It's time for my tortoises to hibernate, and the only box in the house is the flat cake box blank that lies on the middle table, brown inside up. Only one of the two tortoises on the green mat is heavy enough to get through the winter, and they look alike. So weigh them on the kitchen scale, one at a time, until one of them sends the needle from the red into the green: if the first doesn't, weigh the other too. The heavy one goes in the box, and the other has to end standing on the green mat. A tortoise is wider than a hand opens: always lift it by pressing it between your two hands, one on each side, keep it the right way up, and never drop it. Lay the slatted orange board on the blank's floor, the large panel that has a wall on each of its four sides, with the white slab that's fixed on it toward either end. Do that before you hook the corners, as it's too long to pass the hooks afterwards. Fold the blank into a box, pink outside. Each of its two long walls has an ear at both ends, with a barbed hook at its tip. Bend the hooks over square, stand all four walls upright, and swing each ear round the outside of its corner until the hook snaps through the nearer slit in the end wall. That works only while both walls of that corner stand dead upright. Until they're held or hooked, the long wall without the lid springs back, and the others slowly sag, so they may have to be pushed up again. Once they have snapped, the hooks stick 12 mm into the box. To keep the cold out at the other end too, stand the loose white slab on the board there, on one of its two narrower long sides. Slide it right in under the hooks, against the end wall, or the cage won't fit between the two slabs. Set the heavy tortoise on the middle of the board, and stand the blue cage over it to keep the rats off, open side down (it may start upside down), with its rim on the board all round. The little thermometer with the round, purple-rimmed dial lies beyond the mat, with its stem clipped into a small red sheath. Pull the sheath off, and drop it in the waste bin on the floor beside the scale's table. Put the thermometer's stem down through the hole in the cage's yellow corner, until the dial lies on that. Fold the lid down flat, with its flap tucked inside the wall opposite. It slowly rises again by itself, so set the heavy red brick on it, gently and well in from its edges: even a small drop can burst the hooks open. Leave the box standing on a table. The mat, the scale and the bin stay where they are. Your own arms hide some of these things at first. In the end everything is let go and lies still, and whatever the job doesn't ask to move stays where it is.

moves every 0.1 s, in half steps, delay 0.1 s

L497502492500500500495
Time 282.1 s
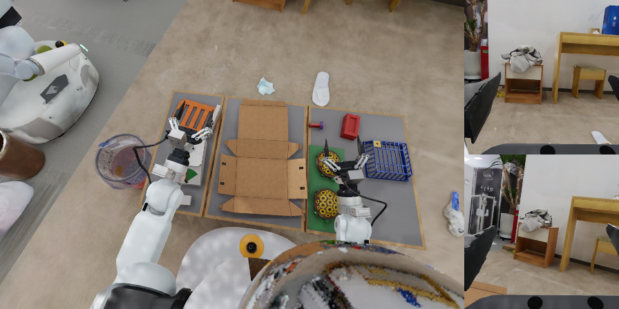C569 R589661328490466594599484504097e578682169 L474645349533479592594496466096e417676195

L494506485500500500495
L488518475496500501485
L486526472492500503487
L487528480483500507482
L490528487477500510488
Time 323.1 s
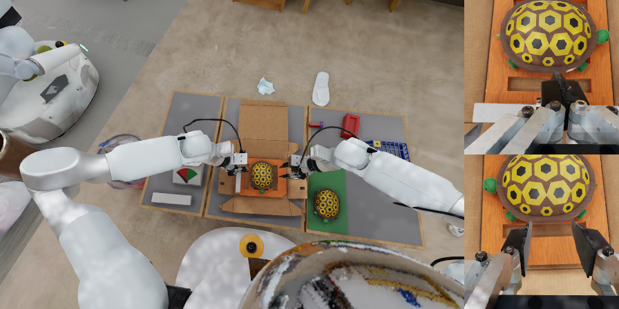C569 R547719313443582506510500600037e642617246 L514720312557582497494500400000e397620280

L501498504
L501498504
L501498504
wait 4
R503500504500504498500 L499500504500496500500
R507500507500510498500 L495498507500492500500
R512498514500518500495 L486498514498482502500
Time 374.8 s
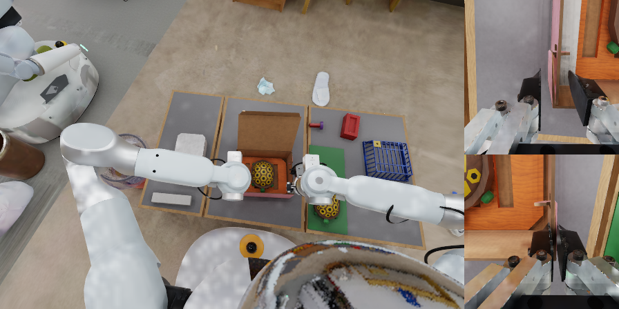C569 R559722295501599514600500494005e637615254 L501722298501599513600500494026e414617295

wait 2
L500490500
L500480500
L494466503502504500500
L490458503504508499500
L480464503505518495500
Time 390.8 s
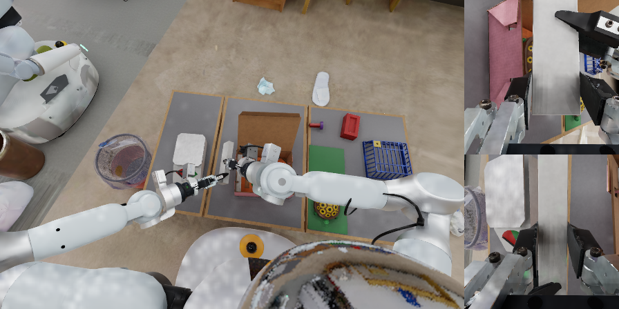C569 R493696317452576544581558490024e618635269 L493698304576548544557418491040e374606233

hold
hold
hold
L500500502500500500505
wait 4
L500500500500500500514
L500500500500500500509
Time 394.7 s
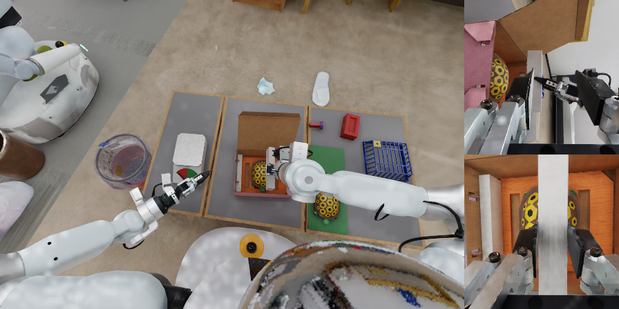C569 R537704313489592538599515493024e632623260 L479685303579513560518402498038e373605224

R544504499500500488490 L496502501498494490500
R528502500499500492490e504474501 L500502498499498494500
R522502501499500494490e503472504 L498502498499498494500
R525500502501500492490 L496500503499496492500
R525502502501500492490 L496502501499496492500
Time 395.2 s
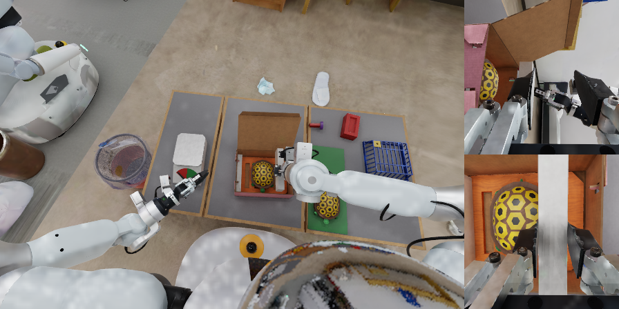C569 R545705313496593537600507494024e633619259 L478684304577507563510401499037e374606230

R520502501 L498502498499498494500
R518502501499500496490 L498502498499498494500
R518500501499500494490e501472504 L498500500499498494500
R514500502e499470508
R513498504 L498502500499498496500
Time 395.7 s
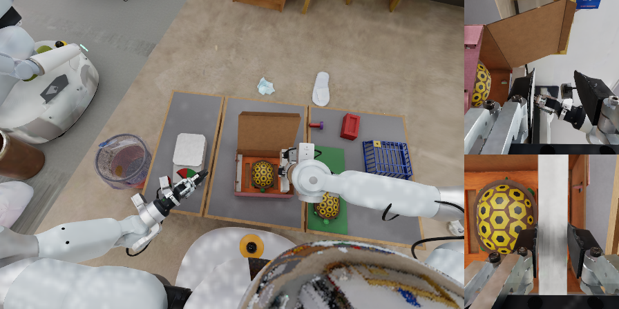C569 R550706312500593537600502494024e634616259 L477683304576502565504400499037e374606236

R510500502502500498490 L496500503499496492500
R508500501
R504500499e499488504 L500504498
R504498501e499488504
R502498502
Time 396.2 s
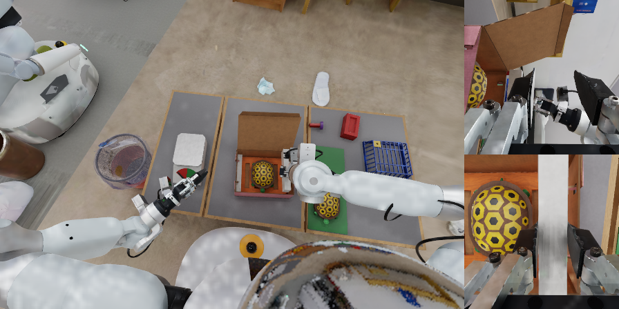C569 R551706312502593537600500494024e634613260 L476683304575500566500400500037e375607240

hold
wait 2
R500514502
R501528506498498498490
R503554504
R502570502
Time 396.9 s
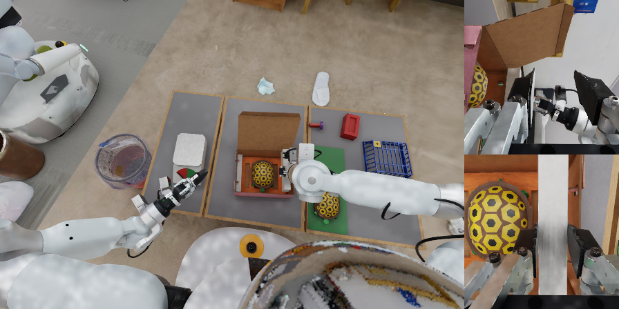C569 R551709314502593538600500495024e633614260 L476683304575500566500400500037e375607240

R503564495
R503564493
R502570498
R503556493
R503538493
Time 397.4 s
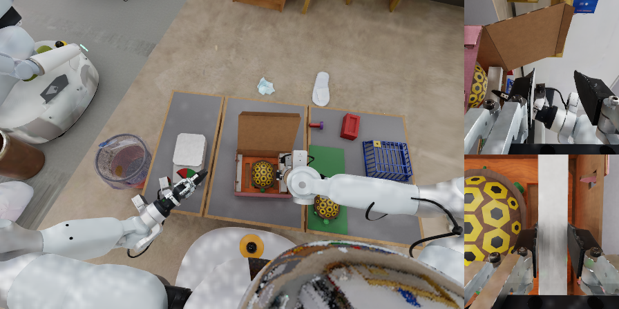C569 R552724314502593537600500496024e631620262 L476683304575500566500400500037e375607240

R500526500
R502520500
R502510498
R500504500500500500514
R500502500500500500509
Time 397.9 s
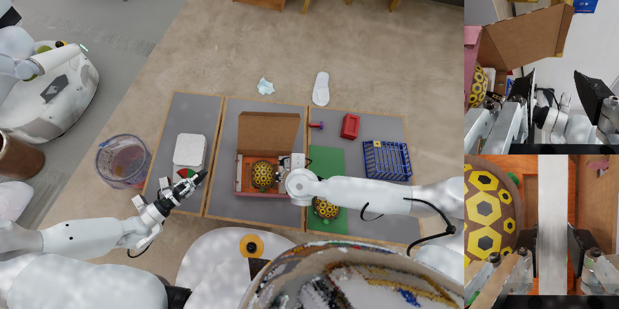C569 R552729313502593537600500495024e630623262 L476683304575500566500400500037e375607240

R500502500500500500507
R504502499
R504502499
R504502499
R504502499
R504496499
R504488499
R504454499
R500422502
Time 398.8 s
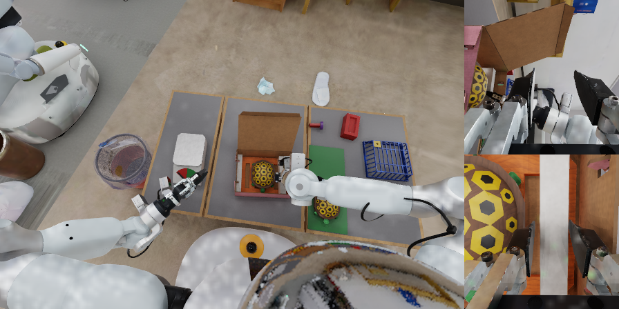C569 R552727313502593536600499495032e630622262 L476683304575500566500400500037e375607240

R495418509
R493430509
R495460505
R493482505
R494494501
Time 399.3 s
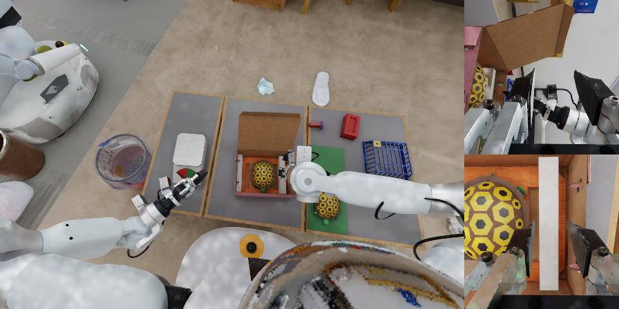C569 R552714313503593537600499495032e632616261 L476683304575500566500400500037e375607240

R494496501
R494496501
R494496501
R496496501
R496496501
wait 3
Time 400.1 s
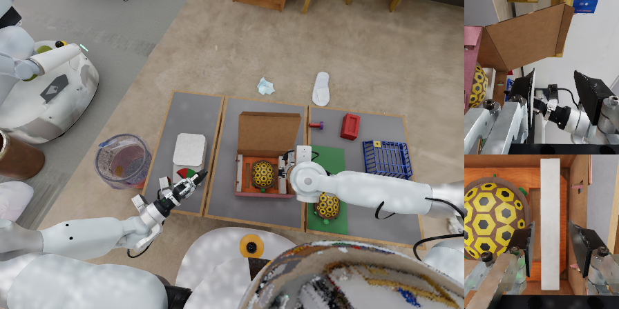C569 R552713313502593537600500495032e633616261 L476683304575500566500400500037e375607240

hold
R508500499500500500517
R514500500500500500517
R522502501500500500530
R524502498500502500522
R518506499500502498515
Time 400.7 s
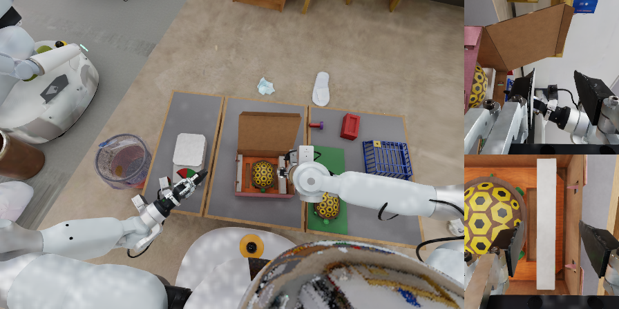C569 R554713313501593537600500496056e634615259 L476683304575500566500400500037e375607240

R508512501500500498505
R504534499
R504552497
R503554493
R503540495
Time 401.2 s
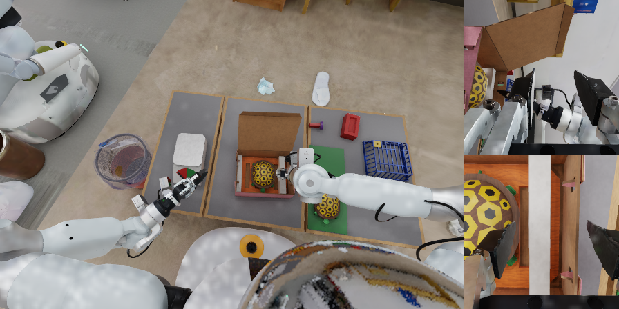C569 R555719314502593537600499496066e634617259 L476683304575500566500400500037e375607240

R501532496
R504528497
R504526497
R504522497
R502520498
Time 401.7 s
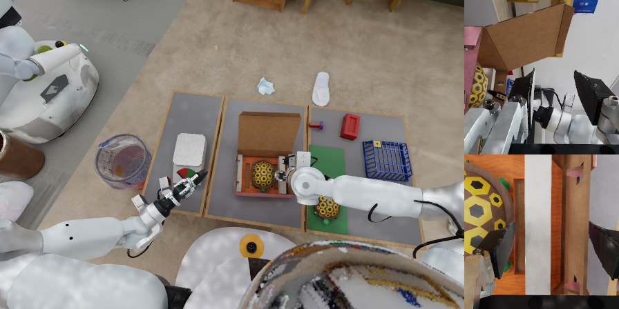C569 R555725314502593537600499496066e633620260 L476683304575500566500400500037e375607240

R502516498
R504510497500502500492
R504506497500502500492
R508504497500500500473
R510504498500500500477
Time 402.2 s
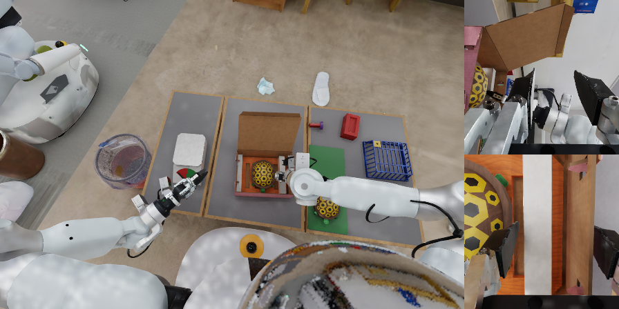C569 R555728313502593537600500496057e632621260 L476683304575500566500400500037e375607240

R512504498500500500464
R512504498500500500475
R506502499500500500480
R504502497500500500489
R504502497500500500489
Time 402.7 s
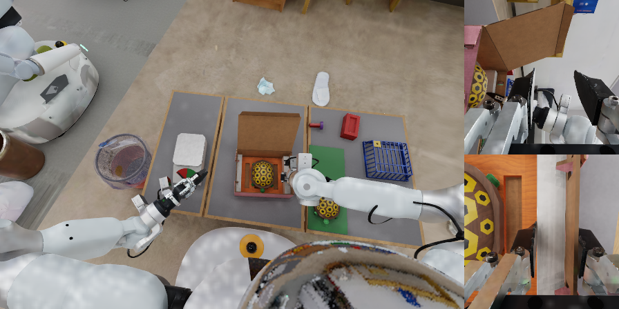C569 R557728313502593537600500496027e633621259 L476683304575500566500400500037e375607240

R502502498500500500489
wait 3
R502502498500500498506
R502500498
R502500500
hold
hold
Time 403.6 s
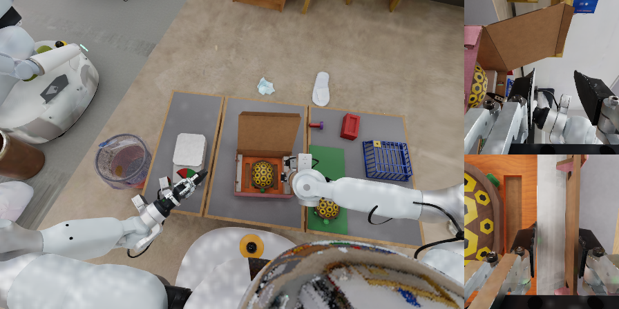C569 R557728313502593537600500496027e633621259 L476683304575500566500400500037e375607240

R502500500500500500514
R502500500500500500509
R500500500500502500506
hold
hold
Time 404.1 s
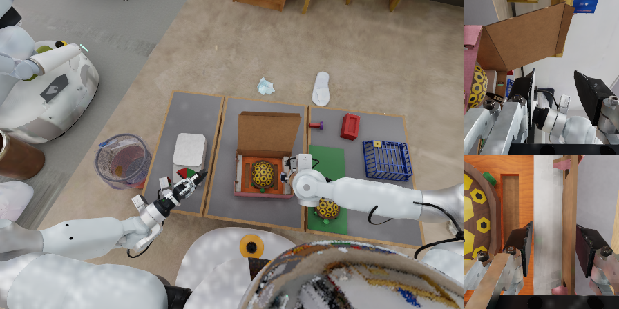C569 R558728313503593537600499495035e633621259 L476683304575500566500400500037e375607240

hold
R498500502500500502507
R498500502500500502507
R502500502500500500506
hold
hold
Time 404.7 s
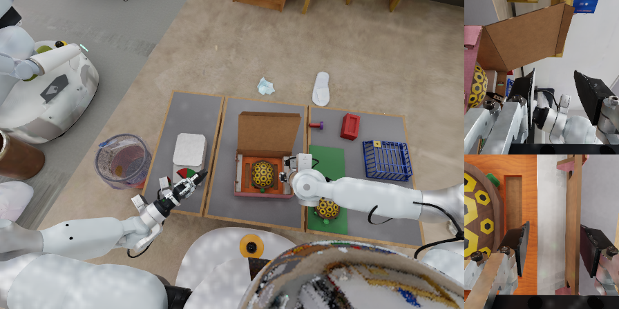C569 R557728313502593537600500495042e633621258 L476683304575500566500400500037e375607240

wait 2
R500488500
R500478500
R502454502
R505436503
R522432513
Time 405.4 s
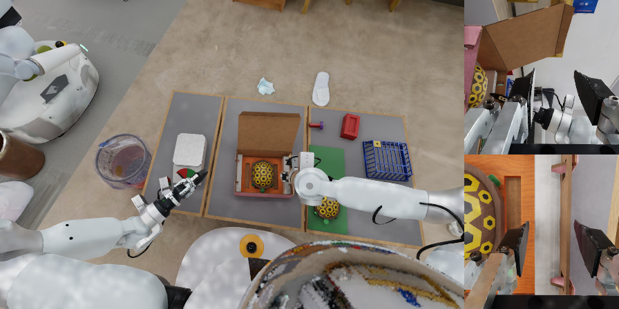C569 R558723312502593536600499495042e635619257 L476683304575500566500400500037e375607240

R539438518
R560460521502502500511
R568476524502504500511e532488445
R566488520500504500509e527496451
R567494518500504500511
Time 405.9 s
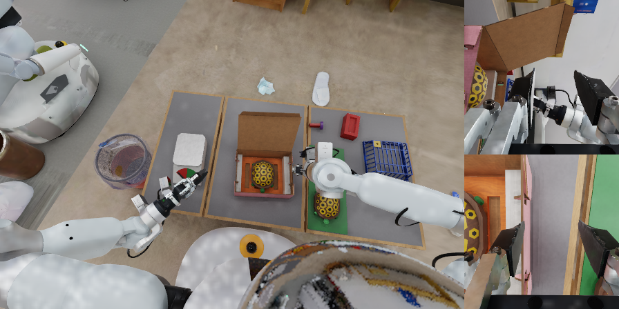C569 R569713316502593536600499495051e642612247 L476683304575500566500400500037e375607240

R571496517500502500509
R576496521500504500506
R578496521500504500509
R578494519500504500508
R580494518500504498506
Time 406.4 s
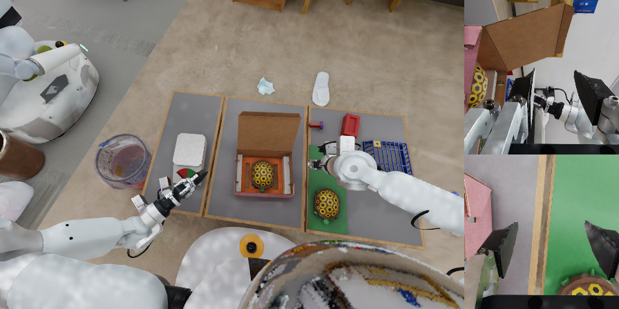C569 R584712320502593536600500495062e646610237 L476683304575500566500400500037e375607240

R580494518500502498509
R579496516500502500507
R581496514502504500505
R581496514502504500508
R579496512500504500507
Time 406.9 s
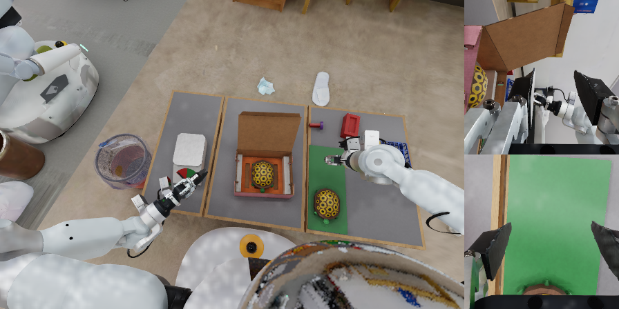C569 R604711324502593535600500493074e649608228 L476683304575500566500400500037e375607240

R581496514500504498505
R550496511e501482494
R550496509500502500506e501480494
R560494511500500500506
R583492514
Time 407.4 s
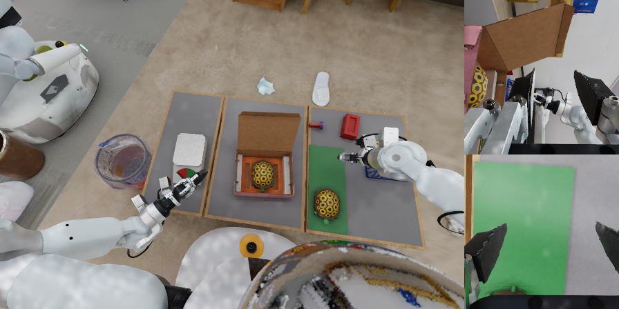C569 R619711326502594535600500493082e650605224 L476683304575500566500400500037e375607240

R552496506
R550496507
R558498509
R581494512
R581492512500504498500
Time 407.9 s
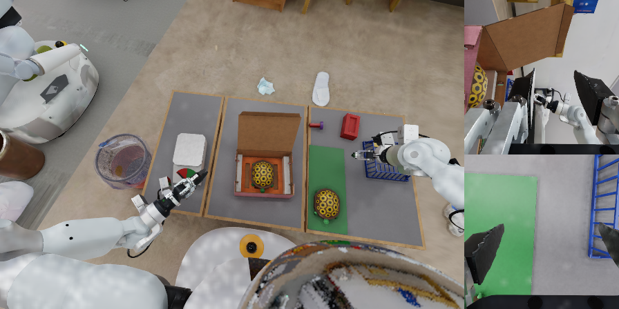C569 R634711328502594535600501492085e651602222 L476683304575500566500400500037e375607240

R579492512
R577492513
R579494512e493474519
R579494512e493476523
R576492511
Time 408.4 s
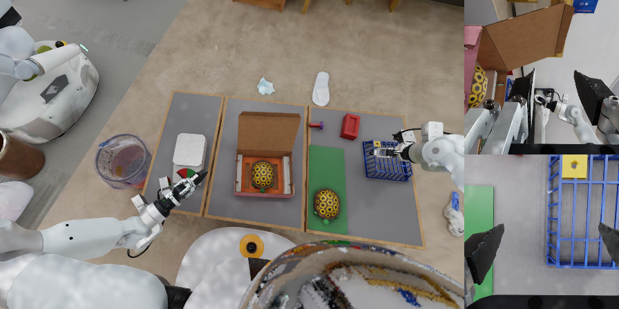C569 R652710330502594534600501491085e650596224 L476683304575500566500400500037e375607240

R550494509
R540496508500502498500
R535498507e490478528
R537500504e488474530
R535496503
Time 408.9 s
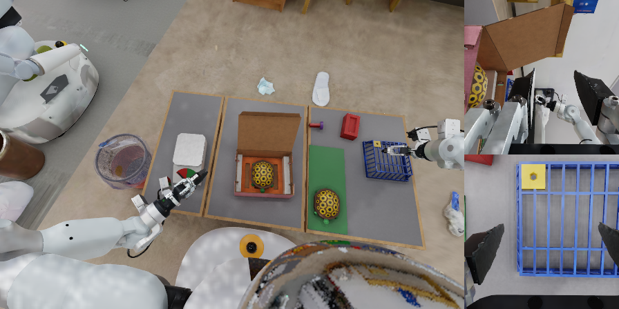C569 R663710331503594535599501490085e649594228 L476683304575500566500400500037e375607240

R525494506
R521496505
R517498506e488478526
R515500504e486474530
R518496501
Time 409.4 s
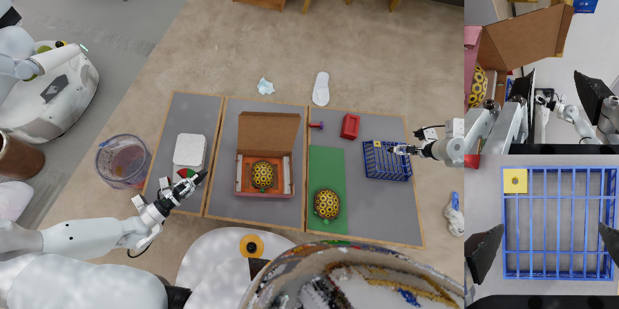C569 R669710332503594535599501489085e647590232 L476683304575500566500400500037e375607240

R517496506
R511498504
R504500501e489484520
Re491484518
hold
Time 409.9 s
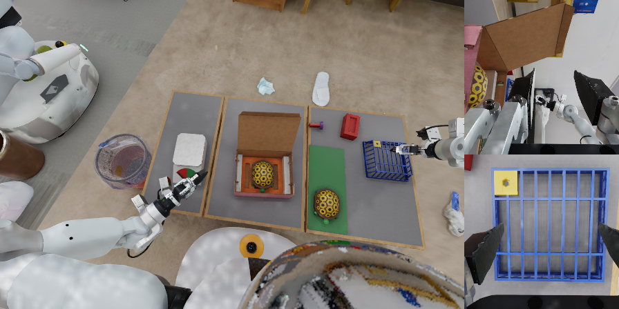C569 R672709332503594535599500489085e645588235 L476683304575500566500400500037e375607240

R499496504
R499498504
hold
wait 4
R500520498498502502500
R499542494
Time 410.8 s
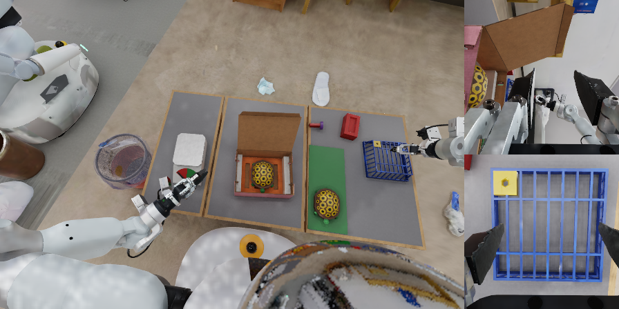C569 R672710333504594534599500490085e645587237 L476683304575500566500400500037e375607240

R500566490
R498576490
R499558492
R499542492e490510526
R500532498e490508526
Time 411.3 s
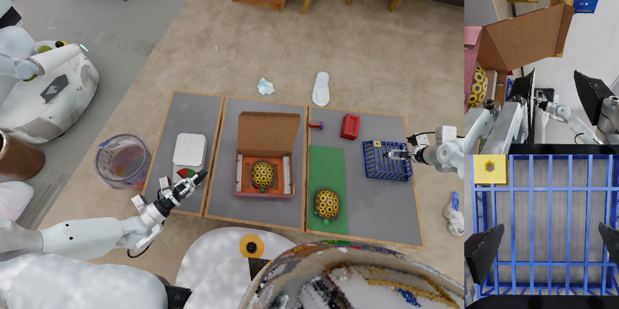C569 R672722332503594534599501489085e643592242 L476683304575500566500400500037e375607240

R501524494498500498495
R501514494500500498495
R502506498500500498480
R499506496498500500482
R499504496498500500487
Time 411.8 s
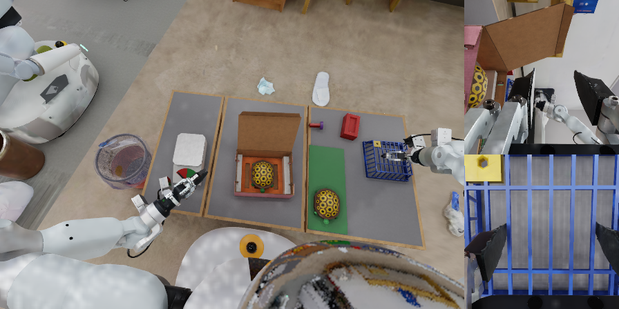C569 R672726332504594534599500489076e642593245 L476683304575500566500400500037e375607240

R499504496500500500490
R499504496500500500490
R499504496500500500490
R499500496
R499496496
R499474496e497476496
R502452498e498464490
R501446504
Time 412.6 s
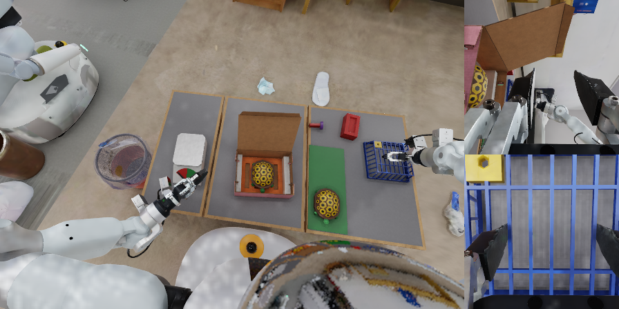C569 R672725331504594534599500489075e642592245 L476683304575500566500400500037e375607240

R499452506
R502474502
R502490502
hold
hold
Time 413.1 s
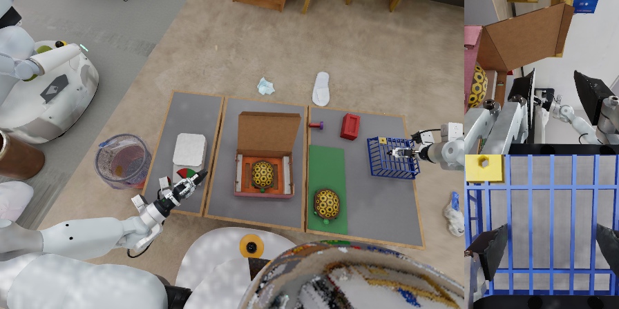C569 R672716332504594534599500489075e642586242 L476683304575500566500400500037e375607240

R490498498
R477496495
R450492491
R431488488e498470486
R442490493e493472497
R444486492
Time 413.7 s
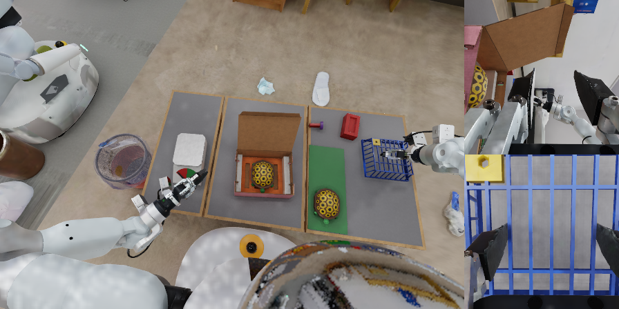C569 R664715330505594534599500488075e643583239 L476683304575500566500400500037e375607240

R438484489500498500490
R423484487
R425484487
R425482485e495472491
R425482485500496502490e491470495
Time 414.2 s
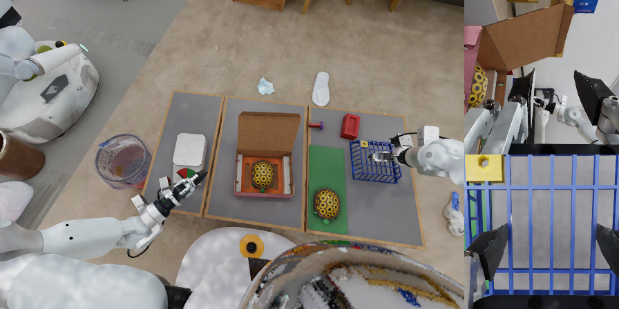C569 R647712326504594534599500489075e642578236 L476683304575500566500400500037e375607240

R429480483
R427480485
R425480483
R425480483
R425478483
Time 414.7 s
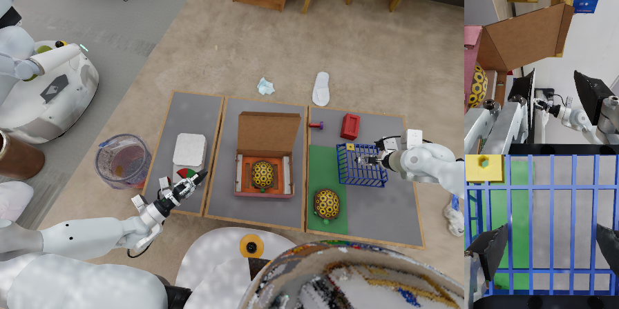C569 R630708321504594533599500490075e641573234 L476683304575500566500400500037e375607240

R425478483
R425478483500496500490
R423478483e489480508
R423478483
R425480483
